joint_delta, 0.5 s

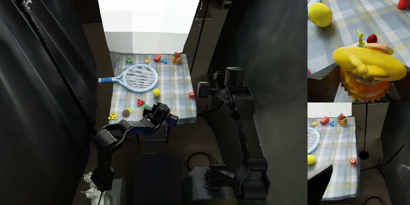R joints -1 70 74 -44 -1 1, 352 -254 284, 76 1 -65, -2 -100 -3, 86. L joints -45 108 50 17 -17 -14, 361 -35 35, 72 -30 -63, -39 -92 0, 56. Camera -132 23 927, 53 0 -85, -1 -100 0

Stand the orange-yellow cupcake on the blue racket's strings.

R500500500500500500501 L538466588380498500490
